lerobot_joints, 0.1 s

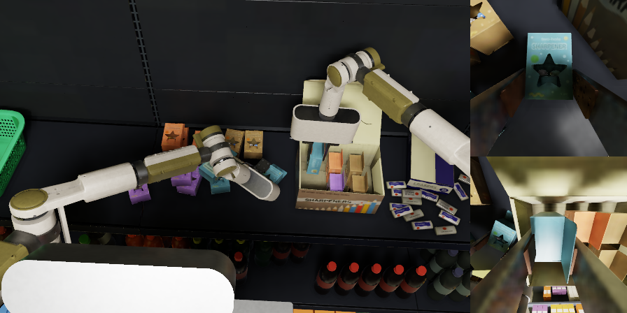R joints -10 71 -51 83 79 35, 618 -255 109, 4 0 -100, -5 -100 0, 28. L joints 25 104 -42 126 -49 151, 573 -123 25, 40 -30 -87, -60 -80 0, 54. Camera -61 -82 1083, 56 3 -83, 5 -100 0
{"right_j1.pos": -10.3, "right_j2.pos": 71.5, "right_j3.pos": -50.5, "right_j4.pos": 83.1, "right_j5.pos": 79.5, "right_j6.pos": 35.3, "right_grip.pos": 34, "left_j1.pos": 25.0, "left_j2.pos": 104.0, "left_j3.pos": -42.3, "left_j4.pos": 126.0, "left_j5.pos": -49.4, "left_j6.pos": 150.8, "left_grip.pos": 64}

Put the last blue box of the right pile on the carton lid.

{"right_j1.pos": -11.5, "right_j2.pos": 71.8, "right_j3.pos": -49.5, "right_j4.pos": 82.8, "right_j5.pos": 78.6, "right_j6.pos": 34.6, "right_grip.pos": 31, "left_j1.pos": 25.0, "left_j2.pos": 104.0, "left_j3.pos": -42.3, "left_j4.pos": 126.0, "left_j5.pos": -49.4, "left_j6.pos": 150.8, "left_grip.pos": 58}
